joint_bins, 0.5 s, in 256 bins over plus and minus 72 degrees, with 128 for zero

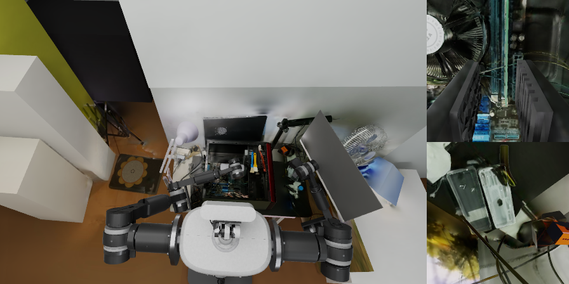R joints 122 -74 64 105 20 -110 71, 489 -442 188, 32 -1 -95, 62 76 20, 80. L joints -120 -113 160 -69 -9 97 -73, 489 -40 121, 21 1 -98, 0 -100 0, 19. Camera -126 30 1492, 52 4 -85, 6 -100 -1

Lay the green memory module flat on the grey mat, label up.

128 128 128 128 128 128 128 255 134 125 126 142 133 115 132 59
